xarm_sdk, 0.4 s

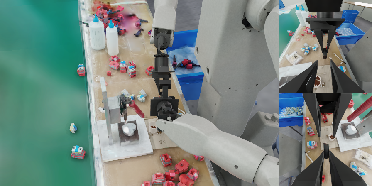R 273 -39 128, 11 67 -73, 99 -16 0, 14. L 283 18 144, -15 -87 -46, -99 17 0, 34. Camera 523 835 1027, -13 -70 -71, -98 18 0
right.set_servo_cartesian([273.2, -38.9, 127.9, 180.0, -43.1, 80.5])
right.set_gripper_position(131)
left.set_servo_cartesian([283.2, 18.1, 143.6, -179.8, -62.5, -100.1])
left.set_gripper_position(325)

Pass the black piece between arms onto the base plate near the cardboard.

right.set_servo_cartesian([273.0, -38.9, 127.8, 180.0, -43.1, 80.5])
right.set_gripper_position(62)
left.set_servo_cartesian([284.3, 11.2, 139.9, -179.5, -62.3, -100.1])
left.set_gripper_position(320)
